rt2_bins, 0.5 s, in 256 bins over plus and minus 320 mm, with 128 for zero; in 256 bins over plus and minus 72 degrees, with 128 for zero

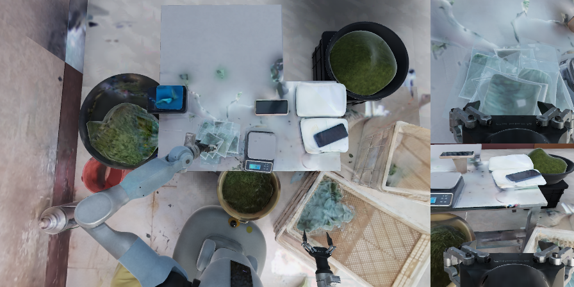R 297 -336 133, 78 20 -59, 26 -97 1, 104. L 519 288 80, 40 -23 -89, 9 -96 28, 97. Camera 420 199 1253, 9 5 -99, 35 -94 -1

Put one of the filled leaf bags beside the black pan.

0 128 128 128 128 128 128 0 128 128 127 128 128 128 64
